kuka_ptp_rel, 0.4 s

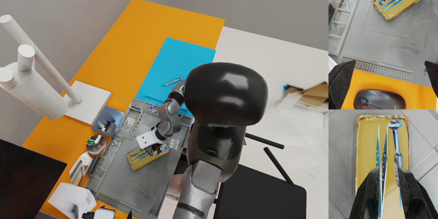R joints -48 -21 58 -25 97 56 -68, 197 57 41, 40 44 -81, 75 -66 2, 20. L joints -18 104 -48 23 -65 -35 -79, 194 280 125, 14 -66 -74, -98 -20 0, 81. Camera 65 201 746, 17 -42 -89, -94 -35 -1

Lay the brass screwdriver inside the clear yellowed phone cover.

R: PTP_REL {A1 17.02, A2 -25.58, A3 -15.68, A4 -21.55, A5 6.88, A6 -5.30, A7 -2.14}
R: GRIP(24.9)
L: GRIP(81.9)
